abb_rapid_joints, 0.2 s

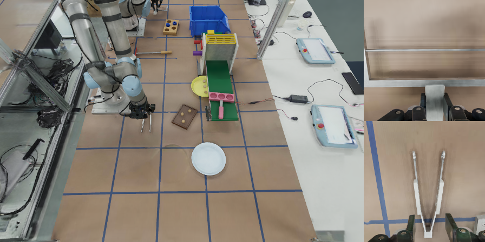R joints 20 -109 144 -116 -86 19, 222 -547 92, 0 17 -99, -100 2 0, 42. L joints -19 -78 -149 -50 88 -6, 211 551 43, -2 -14 -99, 98 -20 1, 24. Camera 427 -1124 998, 0 50 -87, 100 -1 -1
T_ROB_R: MoveAbsJ [19.7,-108.6,143.8,-116.3,-85.7,19.3], vmax, fine, tool0;
T_ROB_R: g_MoveTo 41.8;
T_ROB_L: MoveAbsJ [-19.1,-78.5,-149.2,-49.8,88.2,-6.2], vmax, fine, tool0;
T_ROB_L: g_MoveTo 24.2;

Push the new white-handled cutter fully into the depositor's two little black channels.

T_ROB_R: g_MoveTo 42.0;
T_ROB_L: MoveAbsJ [-26.2,-78.8,-148.0,-50.2,89.3,0.2], vmax, fine, tool0;
T_ROB_L: g_MoveTo 0.0;
